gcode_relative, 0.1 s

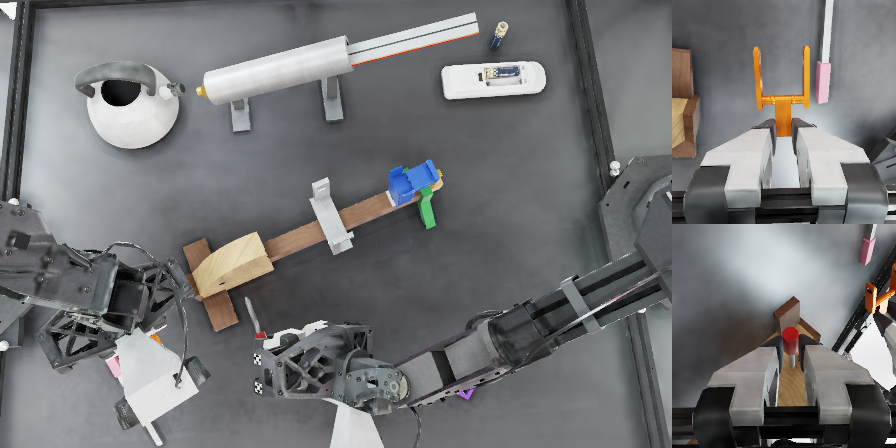R -112 75 60, 28 72 -64, -23 70 68, 12. L -85 228 83, -6 17 -98, -49 85 18, 11. Camera -164 -5 782, 26 -2 -97, -7 -100 0

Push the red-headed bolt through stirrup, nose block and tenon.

T1 G91 G1 X1.7 Y1.5 Z-0.7 A0.0 B-0.1 C0.4 S0.0
T2 G91 G1 X2.8 Y0.6 Z0.5 A-0.9 B-1.2 C7.7 S0.0
